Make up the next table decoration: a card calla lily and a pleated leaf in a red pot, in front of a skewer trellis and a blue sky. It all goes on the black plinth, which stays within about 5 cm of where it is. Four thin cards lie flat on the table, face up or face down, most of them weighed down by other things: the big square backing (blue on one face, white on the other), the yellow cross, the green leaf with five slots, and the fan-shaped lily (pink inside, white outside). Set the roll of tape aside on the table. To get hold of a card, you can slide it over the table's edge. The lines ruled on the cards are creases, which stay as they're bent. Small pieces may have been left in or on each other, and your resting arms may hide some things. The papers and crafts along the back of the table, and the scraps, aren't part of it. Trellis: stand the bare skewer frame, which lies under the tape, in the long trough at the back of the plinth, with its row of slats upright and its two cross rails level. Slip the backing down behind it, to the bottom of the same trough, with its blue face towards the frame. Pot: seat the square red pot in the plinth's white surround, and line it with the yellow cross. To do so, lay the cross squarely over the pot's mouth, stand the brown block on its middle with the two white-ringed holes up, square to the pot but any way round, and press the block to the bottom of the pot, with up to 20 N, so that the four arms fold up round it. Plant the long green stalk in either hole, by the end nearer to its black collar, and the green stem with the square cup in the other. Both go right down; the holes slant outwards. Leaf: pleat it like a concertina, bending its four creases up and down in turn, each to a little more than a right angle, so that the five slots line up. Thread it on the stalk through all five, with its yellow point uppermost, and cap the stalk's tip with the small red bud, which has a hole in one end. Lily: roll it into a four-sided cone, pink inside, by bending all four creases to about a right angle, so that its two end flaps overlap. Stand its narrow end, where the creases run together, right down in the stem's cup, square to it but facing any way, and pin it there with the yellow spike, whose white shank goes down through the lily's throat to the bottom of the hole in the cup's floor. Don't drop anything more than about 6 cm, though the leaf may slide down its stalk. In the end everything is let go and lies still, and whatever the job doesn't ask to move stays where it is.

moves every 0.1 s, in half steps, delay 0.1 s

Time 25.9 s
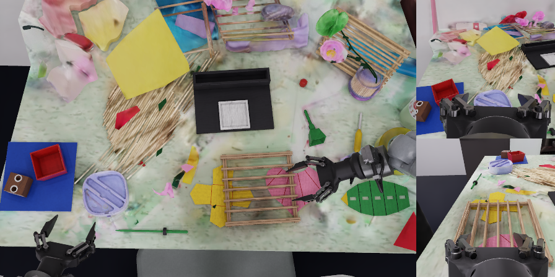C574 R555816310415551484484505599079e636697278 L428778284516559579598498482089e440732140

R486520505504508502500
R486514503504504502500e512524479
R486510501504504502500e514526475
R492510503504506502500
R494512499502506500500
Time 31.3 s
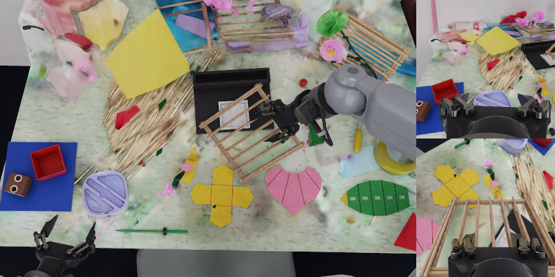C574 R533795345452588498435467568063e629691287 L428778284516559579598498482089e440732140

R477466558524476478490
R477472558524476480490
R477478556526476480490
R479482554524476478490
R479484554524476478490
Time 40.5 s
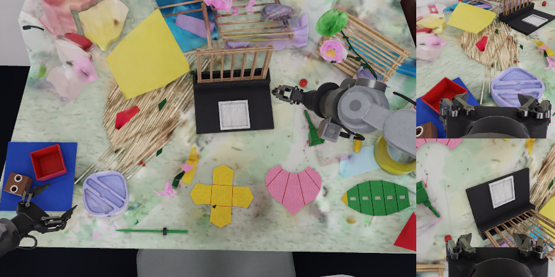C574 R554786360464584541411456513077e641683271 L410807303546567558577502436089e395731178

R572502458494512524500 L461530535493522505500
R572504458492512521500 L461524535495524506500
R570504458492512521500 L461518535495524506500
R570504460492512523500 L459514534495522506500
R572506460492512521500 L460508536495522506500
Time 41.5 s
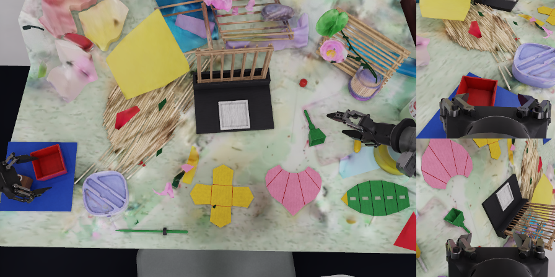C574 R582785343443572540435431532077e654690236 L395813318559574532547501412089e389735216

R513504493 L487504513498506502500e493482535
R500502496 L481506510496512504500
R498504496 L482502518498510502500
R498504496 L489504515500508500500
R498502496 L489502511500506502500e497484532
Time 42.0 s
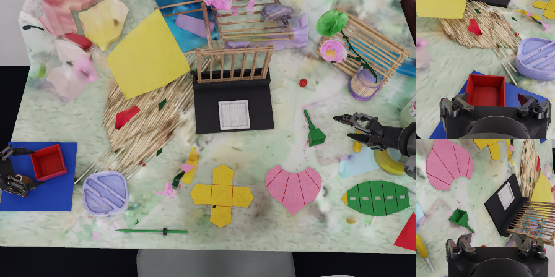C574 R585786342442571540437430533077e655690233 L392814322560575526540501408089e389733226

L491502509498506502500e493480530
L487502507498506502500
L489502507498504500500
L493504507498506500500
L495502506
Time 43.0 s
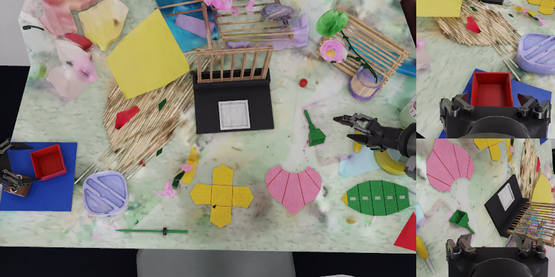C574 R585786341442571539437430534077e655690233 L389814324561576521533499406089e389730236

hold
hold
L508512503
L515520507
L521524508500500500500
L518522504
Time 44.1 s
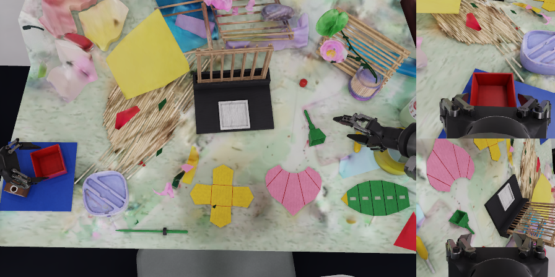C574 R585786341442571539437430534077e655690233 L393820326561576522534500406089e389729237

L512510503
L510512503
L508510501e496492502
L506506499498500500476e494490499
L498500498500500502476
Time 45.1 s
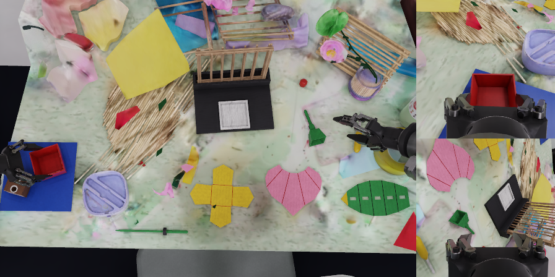C574 R585786341442571539437430534077e655690233 L394822327560577522534500406080e389728237

hold
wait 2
L508460501498502500490
L514420501498504500490
L541428508500514498490
L567458512498522498490
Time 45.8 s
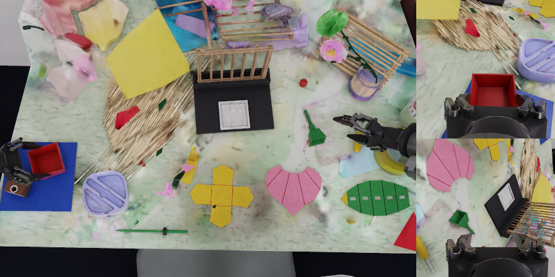C574 R585786341442571539437430534077e655690233 L397811326561577519531499405080e387726236

L579480511496524498490
L577482511496524498490
L573484511496522498490e509490537
L577484511496522498490e508488539
L546490506498514500490
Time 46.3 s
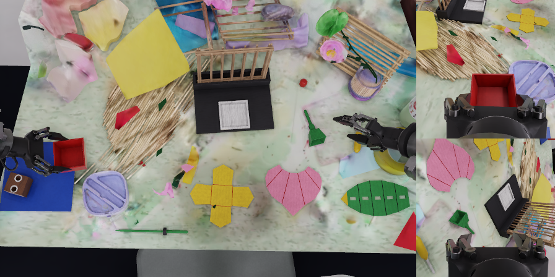C574 R585786341442571539437430534077e655690233 L415808328565576505514495401080e389725242

L547494510498510500490
L557496513498510500490
L581492520500514498490
L549494511500508500490e504486522
L543498512e500482518
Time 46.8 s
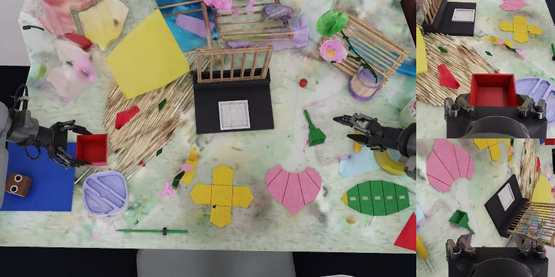C574 R585786341442571539437430534077e655690233 L429806331566575498505493400080e391725248

L551502517
L572500523
L551498517
L547500516
L556504521
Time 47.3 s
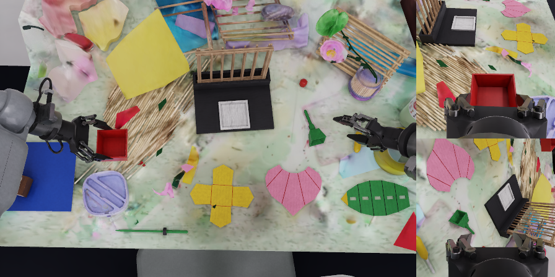C574 R585786341442571539437430534077e655690233 L441807335565576498505493400080e393725252

L578502525504502500490e515498530
L549500517e506490521
L543500514
L558504521
L578502527
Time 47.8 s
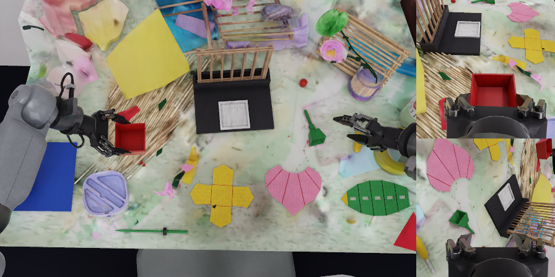C574 R585786341442571539437430534077e655690233 L454808340565576499505494400080e396725256

L547500516
L543500518504500500490
L554504523
L578502523
L551502515
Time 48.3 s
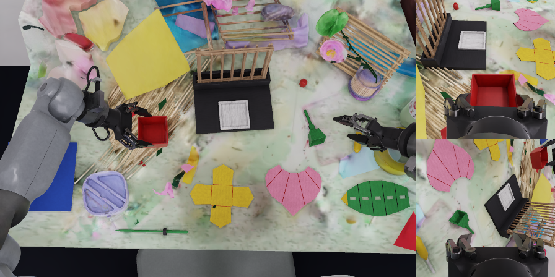C574 R585786341442571539437430534077e655690233 L469809345565576500506495400080e402727261

L543500518
L552504525502498502490
L576502527
L547502516
L541502518502500502490
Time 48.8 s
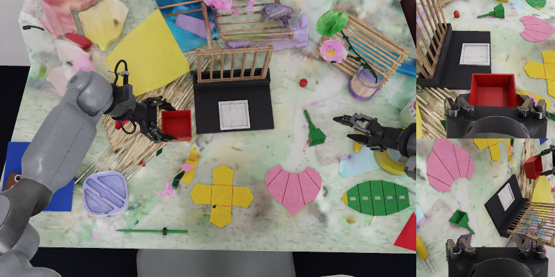C574 R585786341442571539437430534077e655690233 L484810349565576500505496400080e409730268

L552504525
L576500525504500500490
L547500516
L541504516
L556506523
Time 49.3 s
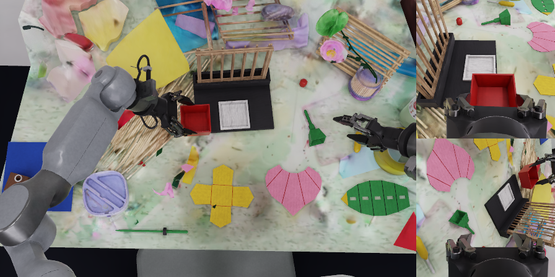C574 R585786341442571539437430534077e655690233 L495811354564577502507497400080e416731273

L576502525
L543500518
L538502520502498500490e533510513
L546504524e541512514
L562500520502500498490
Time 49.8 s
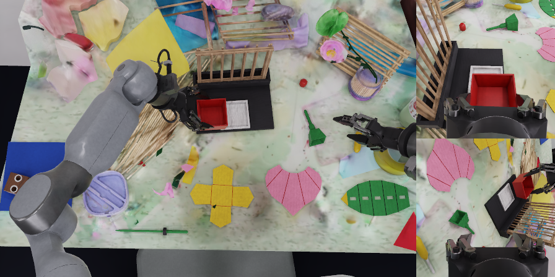C574 R585786341442571539437430534077e655690233 L508812359564577503507498400080e426733278

L545502516
L521502512
L519504512
L519508512
L521508510
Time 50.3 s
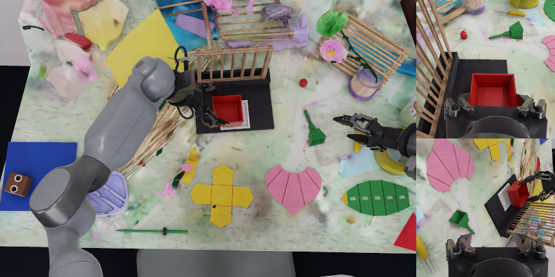C574 R585786341442571539437430534077e655690233 L517813361564576504508498400080e434734281

L515508507
L509506507502500502490
L509504507
L512504505
L511504507
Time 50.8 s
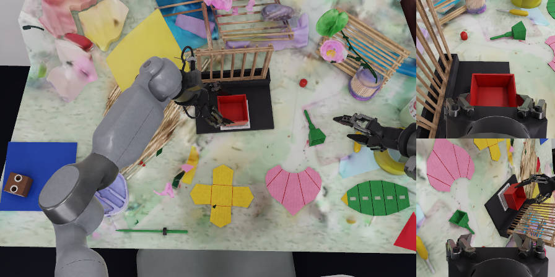C574 R585786341442571539437430534077e655690233 L521816363564577504508499400080e438735282

L511504507
L508502505
L504498504
L502498504
L502498502
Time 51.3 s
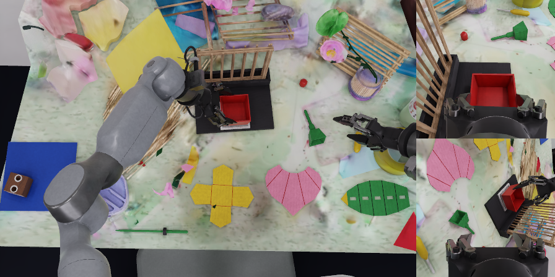C574 R585786341442571539437430534077e655690233 L522816363564577504508499400080e439735283

L504496502
L502496502
L502496502
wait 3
L500504498
L498508496
L498508496
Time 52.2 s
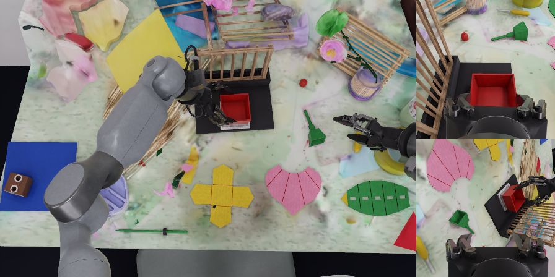C574 R585786341442571539437430534077e655690233 L522816364564577504507499400080e440734283

L498508496
L498510498
L498514498
L498510498
L500510500
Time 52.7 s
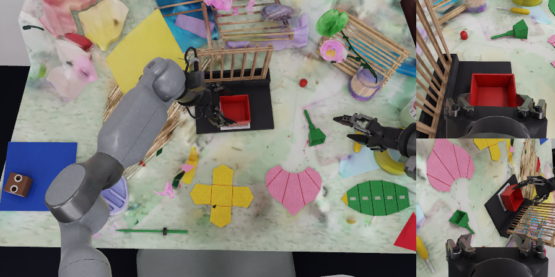C574 R585786341442571539437430534077e655690233 L522818363564577504507500400080e440735283

L500512500
L500510500
L498506498
hold
hold
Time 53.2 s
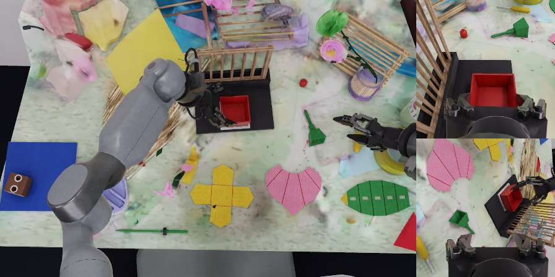C574 R585786341442571539437430534077e655690233 L522819363564577504507499400080e441735283

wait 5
L498502500500500500514
L498502500500500500510
L498500500502500500508
L500500502
L500500500
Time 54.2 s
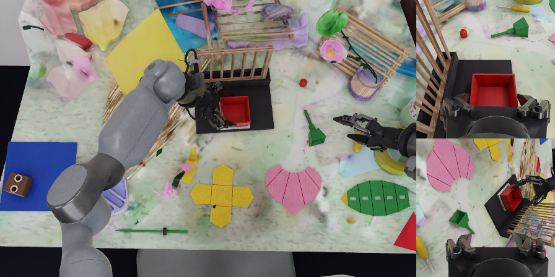C574 R585786341442571539437430534077e655690233 L522819363564577505507500400088e440735282

hold
hold
L482474498
L462450496
L468460503
L492480503
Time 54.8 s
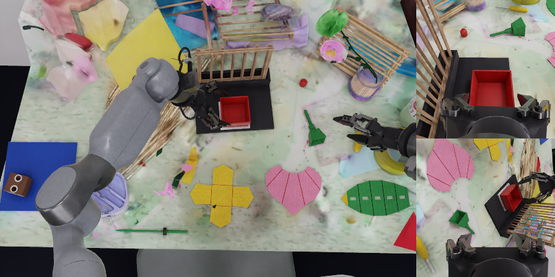C574 R585786341442571539437430534077e655690233 L517815363563577505507500400088e436735281

L506494497
hold
hold
hold
L484494472496508500478
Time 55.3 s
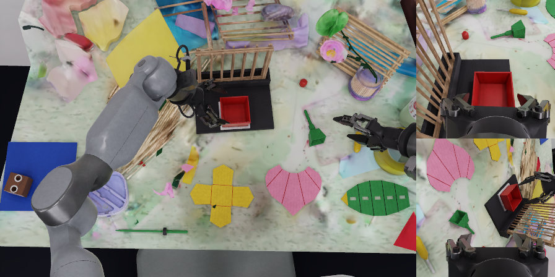C574 R585786341442571539437430534077e655690233 L517813363564577505507500400088e433734281

L471490447494518501478
L467490443496520502485
L471488441498520502500
L470488437496522504500
L472492439496520504500
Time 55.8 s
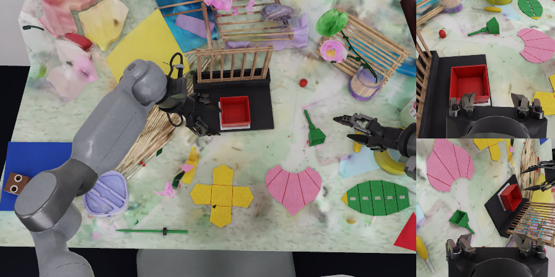C574 R585786341442571539437430534077e655690233 L510811349563577492493495400067e426733278

L475498441500512504500
L472504437501508506500
L476510435501506506500
L482514438504502504500
L482522436503498506500
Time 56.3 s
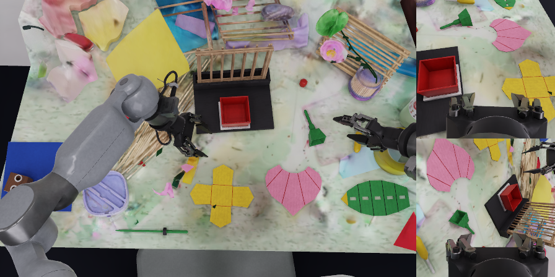C574 R585786341442571539437430534077e655690233 L503812333558580487485495401067e414732270

L480524434503496506500
L486522434503496506500
L482522434505494507500
L486522436505494507500
L492514457
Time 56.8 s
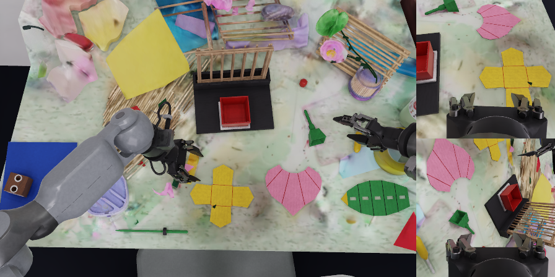C574 R585786341442571539437430534077e655690233 L498817320554584493491497400067e404734259

L497508468502500502500
L490510473502498504500
L489512469502496504500
L492510475
L494508479
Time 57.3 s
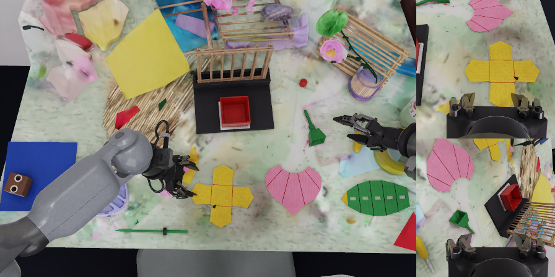C574 R585786341442571539437430534077e655690233 L496820311552585495494498400067e400734253

L495508486502498502500
L495506487
L495506487
L495506489502498502500
L497506490
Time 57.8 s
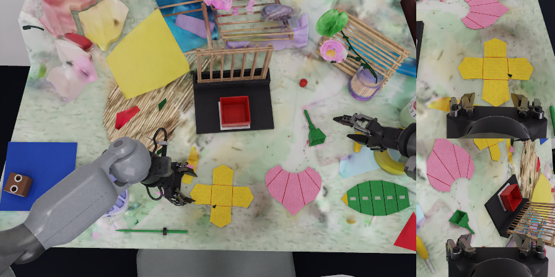C574 R585786341442571539437430534077e655690233 L494821308551586497495499400067e398734249

L497504488
L496504496
L498504498
hold
hold
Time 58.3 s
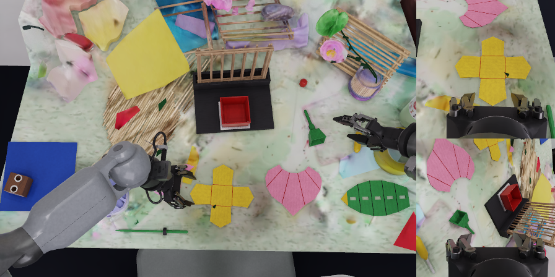C574 R585786341442571539437430534077e655690233 L494822306551586497496499400067e397734248

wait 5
L508512501
L516524499
L520526498
L516522497
L510514501
L506514499
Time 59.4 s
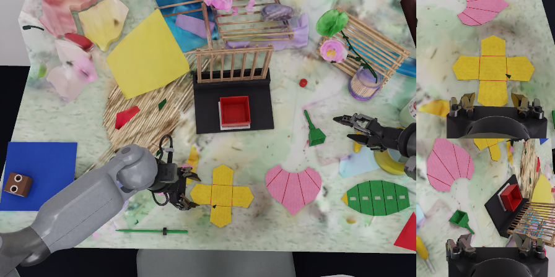C574 R585786341442571539437430534077e655690233 L497827306550586497496499400067e400736249

L504512502
L504512500
L504512500
L504508500
L502508500
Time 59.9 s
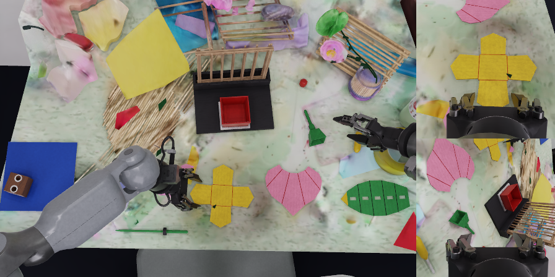C574 R585786341442571539437430534077e655690233 L498830306550586497496499400067e401738250

L502508502
L502506500502500500473
L502504500502500502473
L498504496500500502482
L498506498500500502487
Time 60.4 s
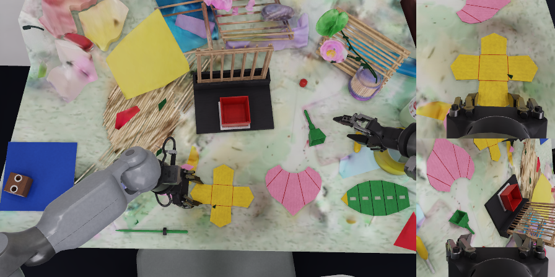C574 R585786341442571539437430534077e655690233 L499830306550586498496500400055e401738250

L498506498498502500487
L498506498498502500487
L496506498
L496506498
L496506498
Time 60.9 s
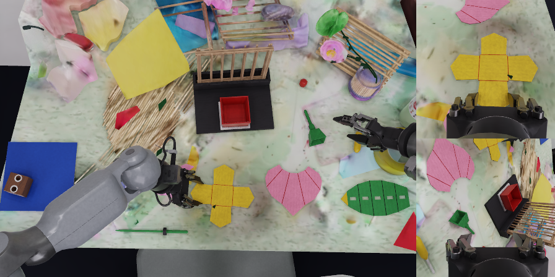C574 R585786341442571539437430534077e655690233 L499830306551586497495500400055e401737251

L496506498
L496506498
L496506498
L496506498
L496506498
L496506498
L496506498
L496506498
L496506498
L496506498
L497464506
L499422514500498502490
L508416543
L514438564502496498490
L514458570
L508472549
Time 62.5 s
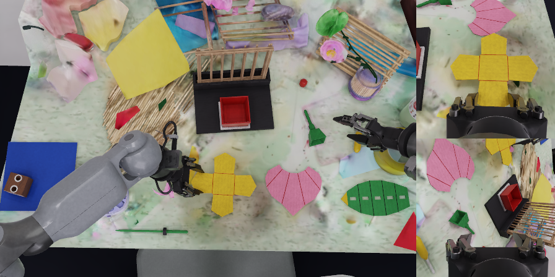C574 R585786341442571539437430534077e655690233 L500818313550587498497499400055e402734255

L507472551502496498490
L511470557
L515460574500494498490
L507472551
L507480553
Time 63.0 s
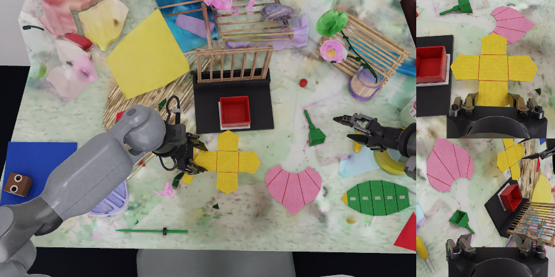C574 R585786341442571539437430534077e655690233 L502811327550587499500500400055e407733263

L510484563500496498490
L515478578e540500540
L511488577500494498490
L513494582500494498490
L509498575500494500490
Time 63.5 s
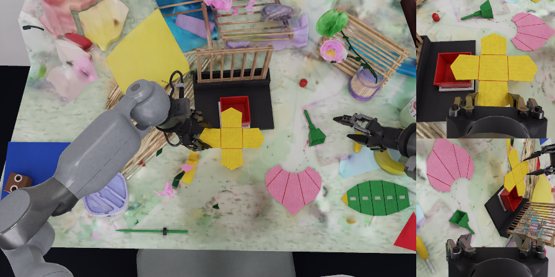C574 R585786341442571539437430534077e655690233 L505809342551586501503499400055e415733271

L503496553
L504498543
L506500541500498500490
L506498539
L503498530500498498490
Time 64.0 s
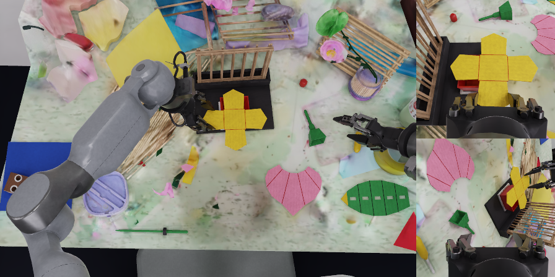C574 R585786341442571539437430534077e655690233 L507810354550586502505500400055e424731278

L502498526
L504496522500498500490
L504492518
L505494514
L503496514
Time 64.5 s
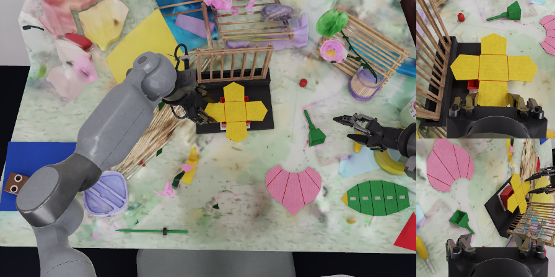C574 R585786341442571539437430534077e655690233 L507811360550586503507500400055e429730281

L505496514500498498490
L503496514
L503494512
L505492509
L505490507
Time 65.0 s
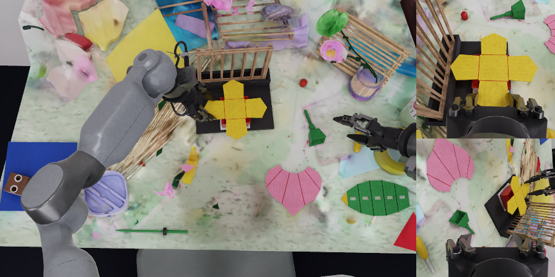C574 R585786341442571539437430534077e655690233 L507812361550586503508499400055e430730282

L504490504
L504490504
L504492502
L502496500
hold
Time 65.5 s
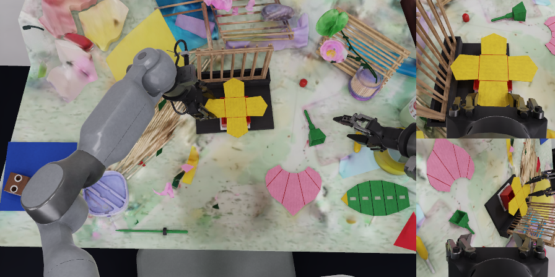C574 R585786341442571539437430534077e655690233 L508811362551586504508500400055e431730282

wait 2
L500508500
L500516500
L498520500
L498520500
L498518500
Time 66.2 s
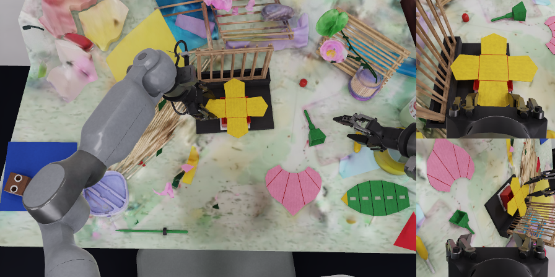C574 R585786341442571539437430534077e655690233 L508812362551586504508500400055e431730282

L498514498
L498516498
L498518498
L498520498
L496516498
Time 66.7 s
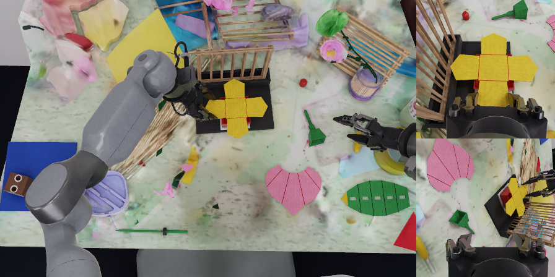C574 R585786341442571539437430534077e655690233 L508814363551586504508500400055e432731282

L496510498
L498508498
L498508498
L498508498
L498508498
L498506498
hold
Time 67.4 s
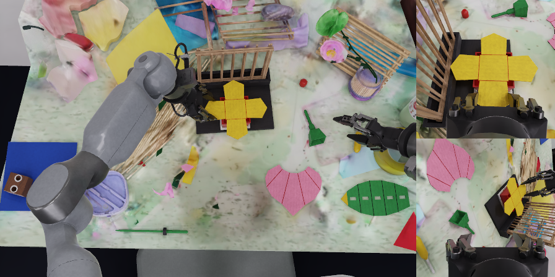C574 R585786341442571539437430534077e655690233 L508815362551586504508500400055e433732282

hold
hold
hold
L500500500500498500514
L500500500500498500514
L500500498500500500511
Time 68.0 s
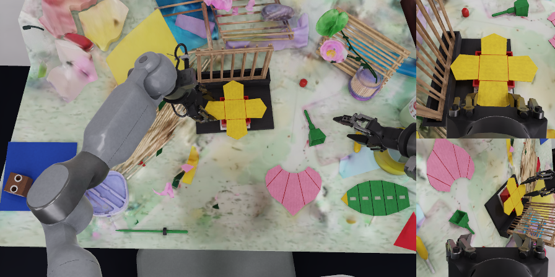C574 R585786341442571539437430534077e655690233 L508816362551586504508500400061e432732282

hold
hold
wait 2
L480464500
L460430498
L469442505
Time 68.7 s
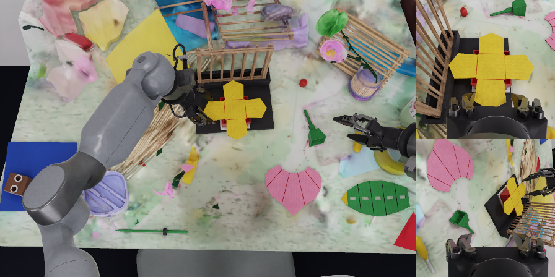C574 R585786341442571539437430534077e655690233 L503810361550586503509499400067e430731281

L498474504
L509498495
L504500496
L504500496
L504500496
L504500496
L502500498
hold
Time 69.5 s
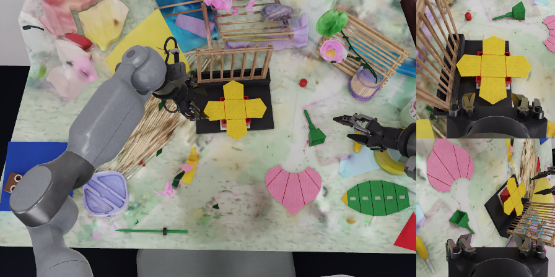C574 R585786341442571539437430534077e655690233 L502807362551586504509500400067e425729280

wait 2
L473502487500492498500
L446504477500484498500
L426506473502482498500
L457498482502490498500
L460498480502488498500
